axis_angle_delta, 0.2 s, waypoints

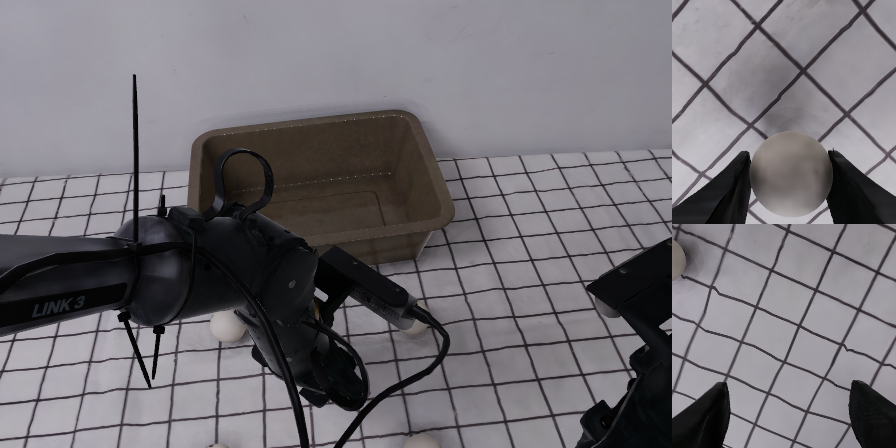R 189 -191 124, 16 9 -98, 49 -87 0, 62. L 287 52 42, 14 -10 -99, -66 -75 -1, 39. Camera 19 16 544, 69 1 -73, -2 -100 -4

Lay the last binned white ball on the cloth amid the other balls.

right position: 0.0 0.0 0.0; rotation: 0.34 -0.04 -0.94 0.1; gripper: 6.3
left position: -0.1 0.0 -1.8; rotation: 0.43 0.90 -0.10 0.6; gripper: 3.3
